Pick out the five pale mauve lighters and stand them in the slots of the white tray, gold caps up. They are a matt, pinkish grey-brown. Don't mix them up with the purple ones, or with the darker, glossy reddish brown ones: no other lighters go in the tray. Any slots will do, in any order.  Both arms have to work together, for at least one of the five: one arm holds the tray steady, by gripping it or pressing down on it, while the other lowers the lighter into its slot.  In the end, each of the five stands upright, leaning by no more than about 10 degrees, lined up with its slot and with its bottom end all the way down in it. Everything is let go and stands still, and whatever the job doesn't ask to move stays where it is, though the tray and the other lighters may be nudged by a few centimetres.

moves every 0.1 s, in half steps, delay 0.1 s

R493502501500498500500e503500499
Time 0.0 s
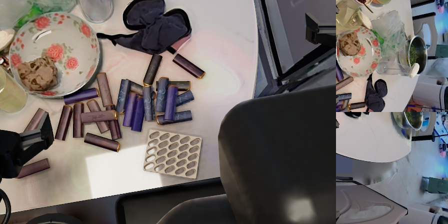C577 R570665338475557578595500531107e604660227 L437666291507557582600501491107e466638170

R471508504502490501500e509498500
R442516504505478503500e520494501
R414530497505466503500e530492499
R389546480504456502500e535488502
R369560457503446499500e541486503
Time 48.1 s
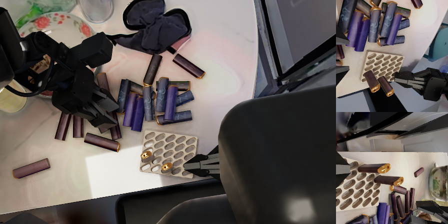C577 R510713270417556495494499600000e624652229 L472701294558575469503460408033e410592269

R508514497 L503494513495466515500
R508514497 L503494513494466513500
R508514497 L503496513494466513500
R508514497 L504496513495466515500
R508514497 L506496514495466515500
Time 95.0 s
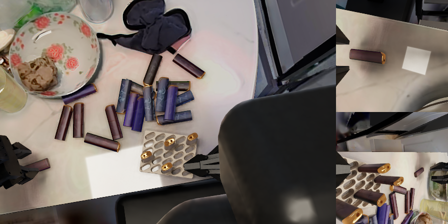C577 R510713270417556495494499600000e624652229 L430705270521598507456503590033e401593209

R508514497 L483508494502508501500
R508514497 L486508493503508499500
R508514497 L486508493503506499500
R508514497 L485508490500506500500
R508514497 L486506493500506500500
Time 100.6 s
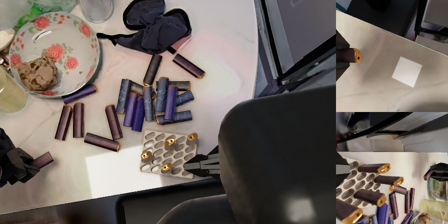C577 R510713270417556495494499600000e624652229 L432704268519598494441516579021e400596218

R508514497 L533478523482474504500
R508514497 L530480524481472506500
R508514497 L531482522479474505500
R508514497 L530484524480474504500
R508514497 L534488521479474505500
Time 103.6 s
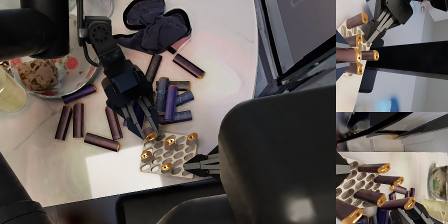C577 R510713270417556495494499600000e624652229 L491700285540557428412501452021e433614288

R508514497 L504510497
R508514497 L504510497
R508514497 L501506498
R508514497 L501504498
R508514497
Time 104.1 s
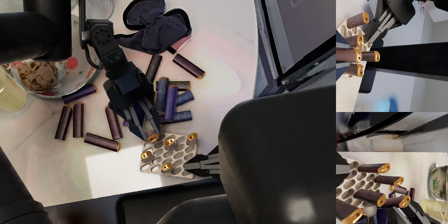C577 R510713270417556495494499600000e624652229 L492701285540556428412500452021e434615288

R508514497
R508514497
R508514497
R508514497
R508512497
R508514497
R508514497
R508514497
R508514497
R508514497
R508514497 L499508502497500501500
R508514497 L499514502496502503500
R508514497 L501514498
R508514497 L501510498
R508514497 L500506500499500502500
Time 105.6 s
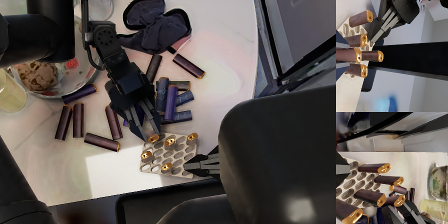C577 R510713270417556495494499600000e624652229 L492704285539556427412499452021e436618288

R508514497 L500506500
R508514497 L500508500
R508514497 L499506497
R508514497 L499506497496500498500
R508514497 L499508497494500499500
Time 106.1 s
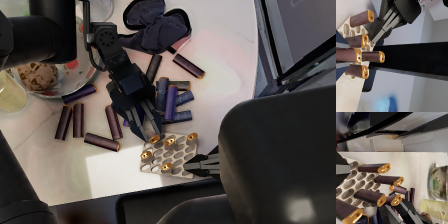C577 R510713270417556495494499600000e624652229 L492705285539555426412499453021e437620288

R508514497 L499508497492500498500
R508514497 L496508498490500497500
R508514497 L496506498494500499500
R508514497 L499504497
R508514497 L497504496
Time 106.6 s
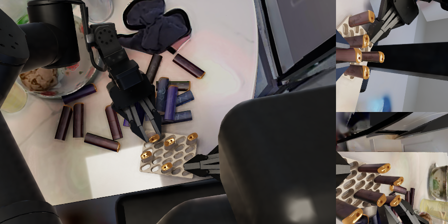C577 R510713270417556495494499600000e624652229 L492706285540550423412498453021e440624287

R508514497 L497502496
R508514497 L497502496
R508514497 L499502497
R508514497 L499502497
R508514497 L497502496
R508514497 L497502496
R508514497 L497502496
R508514497 L497502496
R508514497 L499502497
R508514497
R508514497 L496502504498500499508
R508514497 L490502511
R508514497 L492502512
R508514497 L492504512
R508514497 L493504510500500500500
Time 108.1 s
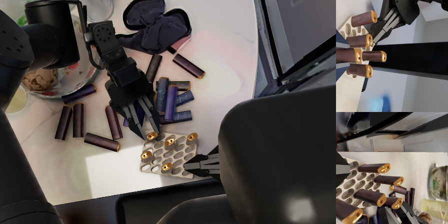C577 R510713270417556495494499600000e624652229 L491706286540549423412498453021e441626287

R508514497 L495502511
R508514497 L498504508
R508514497 L502506505
R508514497 L503506504
R508514497 L501504503
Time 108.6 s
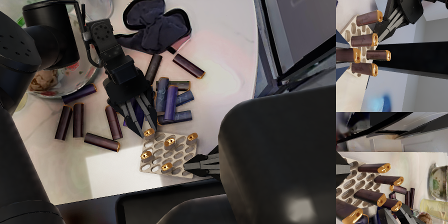C577 R510713270417556495494499600000e624652229 L490708287540549423412498453021e442629286

R508514497
R508514497
R508514497
R508514497
R508514497
R508514497
R508514497
R508514497
R508514497
R508514497
R508514497
R510514498
R508514497
R508514497497502496504 L502500501498502499514
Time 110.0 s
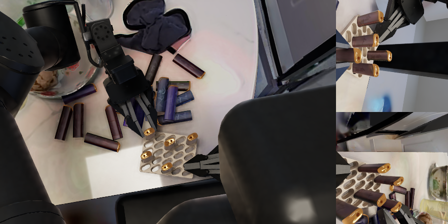C577 R510713270417556495494499600000e624652229 L490708287540549423412498453021e443630286

R508514497 L500500500498502499513
R508514497 L502498501501500498510
R508514497
R508506497 L498488504
R508500497 L496482504
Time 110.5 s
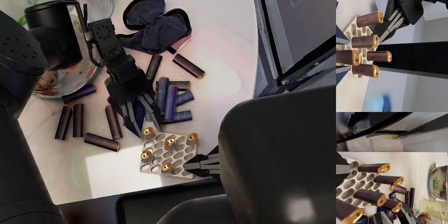C577 R510713270417556495494499600000e624652229 L490708287540549422412498453033e443630286

R508490497 L491472509
R505482498 L489464508
R506476501 L490456511
R511476501 L489452513
R523476503 L489452513
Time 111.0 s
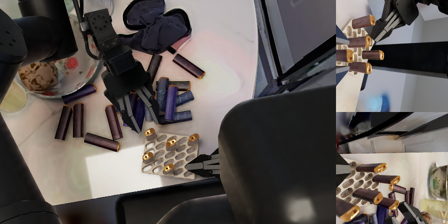C577 R512710270418557495494500600000e626650228 L490700289540549422411498454033e439623288

R533474501 L490454511
R530482502 L492472507
R522488500 L494490504
R515492501 L496498500
R513494502 L496498498
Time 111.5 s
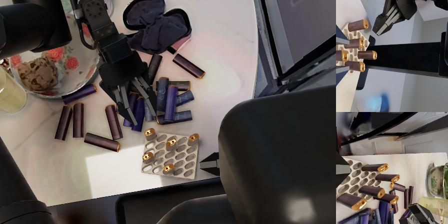C577 R518706270418558495494500600000e632646228 L489693291540549422411499454033e436617289

R511494501 L496498498
R509494500 L496498500
R509494500 L496500500
R509494500 L496500500
R507496499 L496500500
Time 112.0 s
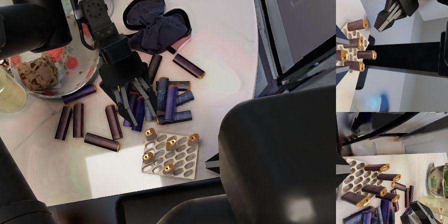C577 R521705270418558495494500600000e634644227 L489693291540549422411499454033e436617289

R504498500 L496498500
L496498500
L497498501
hold
hold
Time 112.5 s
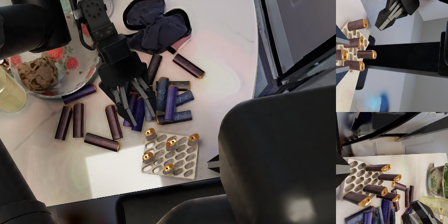C577 R522704270418558495494501600000e634644227 L488693291540549422412499453033e435617289

hold
hold
hold
hold
hold
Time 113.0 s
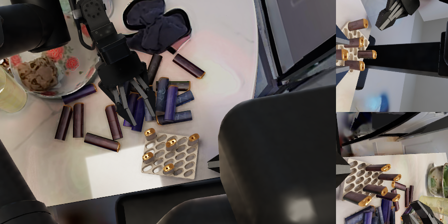C577 R522704270418557495495501600000e634644227 L488693291540549423412499453033e435616288

hold
hold
hold
hold
hold
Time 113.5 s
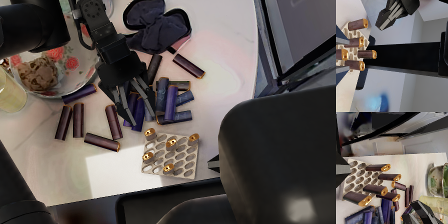C577 R522704270418557495495501600000e634644227 L488693291540549423412499453033e435616288

done
